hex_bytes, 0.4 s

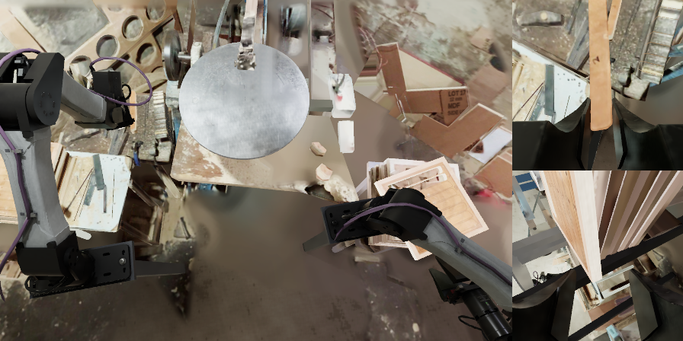R 489 912 11, -17 50 85, 7 87 -49, 57. L -408 894 430, -35 80 50, 91 17 37, 21. Camera 716, 0 96 29, 100 0 0

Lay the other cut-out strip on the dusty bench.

8008008008008008005A562E87CD3A59D7D2897FFF
